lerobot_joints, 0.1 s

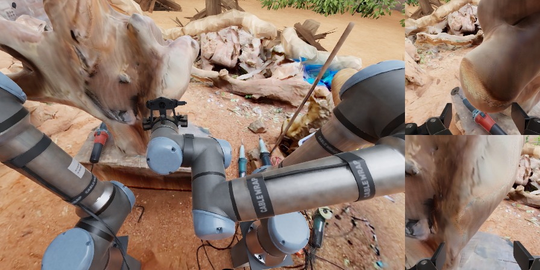R joints -3 -76 -128 -55 26 78, 391 54 451, 90 4 -43, 4 -100 0, 88. L joints -26 -112 -77 -110 35 124, 561 655 442, 61 -61 -51, -70 -71 0, 80. Camera -100 6 891, 66 -13 -74, -12 -99 6
{"right_j1.pos": -2.8, "right_j2.pos": -75.7, "right_j3.pos": -128.5, "right_j4.pos": -55.3, "right_j5.pos": 26.0, "right_j6.pos": 77.8, "right_grip.pos": 100, "left_j1.pos": -25.5, "left_j2.pos": -112.5, "left_j3.pos": -76.6, "left_j4.pos": -109.8, "left_j5.pos": 35.3, "left_j6.pos": 124.1, "left_grip.pos": 91}

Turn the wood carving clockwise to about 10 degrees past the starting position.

{"right_j1.pos": -2.2, "right_j2.pos": -75.7, "right_j3.pos": -127.8, "right_j4.pos": -58.1, "right_j5.pos": 25.8, "right_j6.pos": 80.2, "right_grip.pos": 100, "left_j1.pos": -27.5, "left_j2.pos": -116.3, "left_j3.pos": -71.2, "left_j4.pos": -111.3, "left_j5.pos": 35.0, "left_j6.pos": 123.5, "left_grip.pos": 90}
